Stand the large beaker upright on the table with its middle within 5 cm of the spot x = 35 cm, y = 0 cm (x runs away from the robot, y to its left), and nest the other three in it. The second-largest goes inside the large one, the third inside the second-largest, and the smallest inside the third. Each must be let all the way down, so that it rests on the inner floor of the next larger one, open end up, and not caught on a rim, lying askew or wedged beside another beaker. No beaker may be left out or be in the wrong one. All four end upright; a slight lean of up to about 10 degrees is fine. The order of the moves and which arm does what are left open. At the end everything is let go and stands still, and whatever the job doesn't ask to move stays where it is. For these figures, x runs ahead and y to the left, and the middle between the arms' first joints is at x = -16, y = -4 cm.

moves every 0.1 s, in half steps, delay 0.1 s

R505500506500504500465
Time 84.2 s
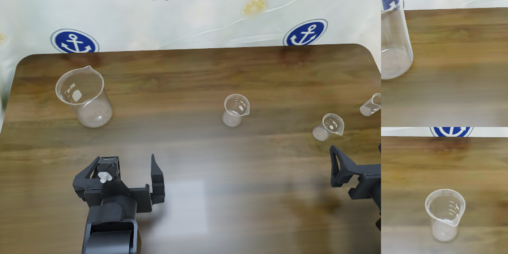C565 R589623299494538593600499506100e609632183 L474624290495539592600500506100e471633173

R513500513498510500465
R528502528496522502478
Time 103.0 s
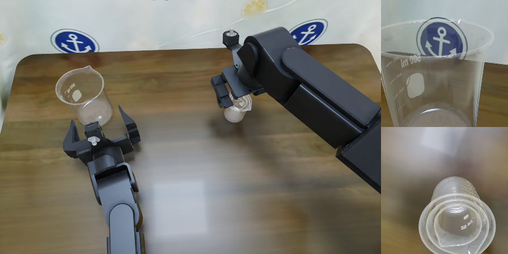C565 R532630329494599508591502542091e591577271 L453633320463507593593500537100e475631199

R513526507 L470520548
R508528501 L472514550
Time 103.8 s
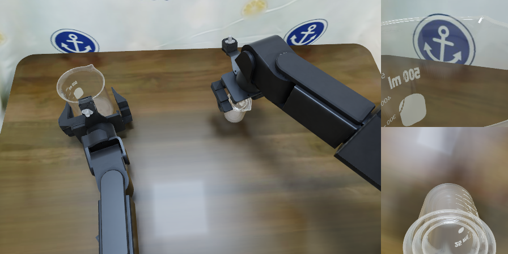C565 R533635330495600508591501542091e590575272 L447636333462509592593501538100e471626212

L492500497
L492500497
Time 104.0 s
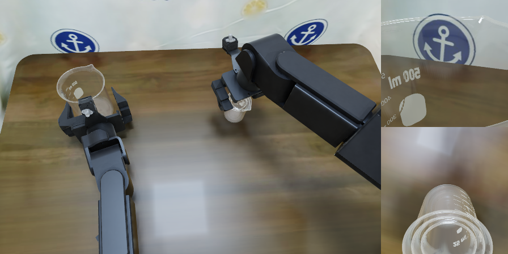C565 R533635331495600508591501542091e590574272 L447636332462509592592501538100e471626212

L496500498
hold
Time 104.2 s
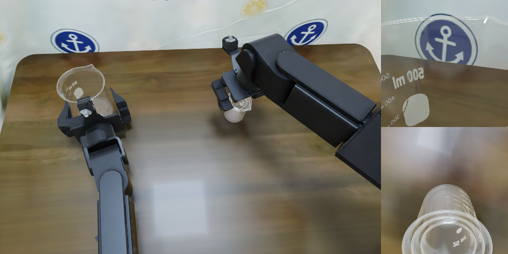C565 R533635331495600508591501542091e590574272 L446636332462509592592501538100e471626212

hold
hold
R502502500500500502460 L500500500500500500476
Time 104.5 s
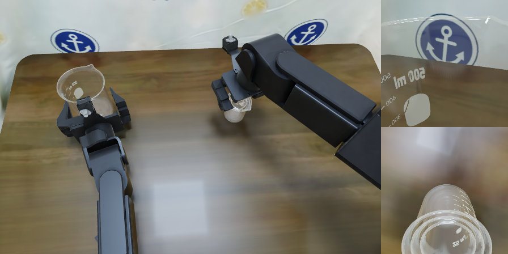C565 R533635331495600508591501542091e590574272 L446636332462509592592501539100e471626212

R500502500500500502460 L500500500500500500476
R500502500500500500473 L500500500500500500488
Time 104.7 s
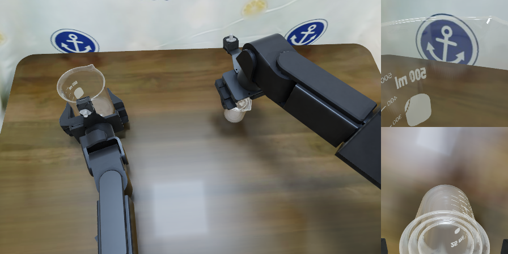C565 R534635331495600508591501542068e590574272 L446636332461509592592501539088e471626212

R496500500500500500492 L500500500500500500490
R496500498500500500492 L500500500500500500490
